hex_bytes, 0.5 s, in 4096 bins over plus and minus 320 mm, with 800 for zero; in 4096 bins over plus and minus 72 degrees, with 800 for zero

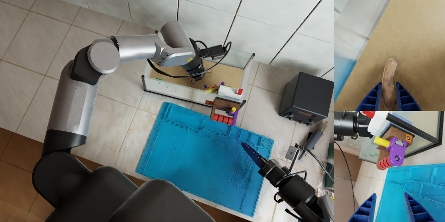R 261 940 140, -62 24 75, 46 88 11, 38. L 130 1008 445, 36 93 10, 28 -1 -96, 19. Camera 1055, 0 96 27, 100 0 0

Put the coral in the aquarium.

800800800800800800A067F9801827800800800FFF
